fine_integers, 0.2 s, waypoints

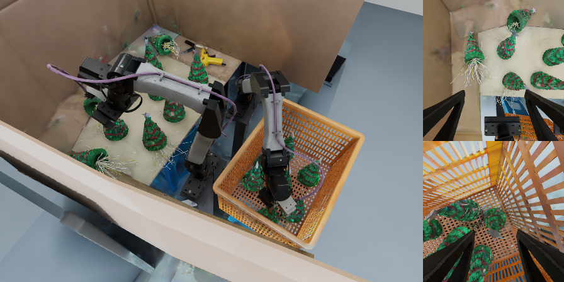R -306 174 -20, -35 19 -92, 50 87 -1, 62. L 278 259 301, 44 -1 -90, 1 -100 1, 90. Camera -235 586 968, 24 -48 -85, -89 -45 0
-30613,17390,-1994,-7090,-26415,-1372,6183,27764,25851,30082,30522,114,7124,8960

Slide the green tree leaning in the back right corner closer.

-30613,17390,-2994,-7062,-26444,-1358,6248,27763,25845,30087,30519,111,7125,8960
